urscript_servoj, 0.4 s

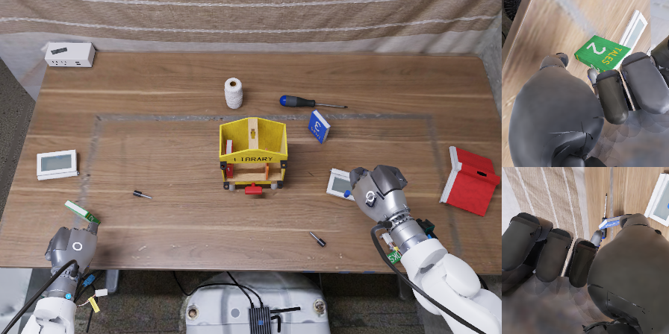R joints -109 -64 30 -146 -83 -4 25, 444 -251 239, 60 -35 -72, -77 -48 -41, 31, tips -36 -145 233, -32 -181 233, -14 -149 134, 6 -152 126, 27 -156 120. L joints 111 29 -26 -129 91 -4 -7, 358 434 76, 33 39 -86, 93 1 36, 35, tips -43 144 233, -44 188 233, -9 137 133, 10 139 129, 36 142 125. Camera 108 25 1037, 43 -1 -90, -1 -100 0
servoj([-1.9048, -1.1100, 0.5297, -2.5505, -1.4496, -0.0709, 0.4430]) # right
rq_move(171) # right
set_thumb([-0.036, -0.145, 0.233]) # right
set_index([-0.032, -0.181, 0.233]) # right
set_middle([-0.014, -0.149, 0.134]) # right
set_ring([0.006, -0.152, 0.126]) # right
set_little([0.027, -0.156, 0.120]) # right
servoj([1.9302, 0.5019, -0.4527, -2.2547, 1.5796, -0.0699, -0.1231]) # left
rq_move(159) # left
set_thumb([-0.043, 0.144, 0.233]) # left
set_index([-0.044, 0.188, 0.233]) # left
set_middle([-0.009, 0.137, 0.133]) # left
set_ring([0.010, 0.139, 0.129]) # left
set_little([0.036, 0.142, 0.125]) # left

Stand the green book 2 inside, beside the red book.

servoj([-1.9734, -0.9848, 0.6455, -2.4833, -1.3437, -0.0145, 0.3694]) # right
rq_move(162) # right
servoj([1.9223, 0.5730, -0.4203, -2.2784, 1.6914, -0.0859, -0.1803]) # left
rq_move(162) # left
set_middle([-0.009, 0.137, 0.132]) # left
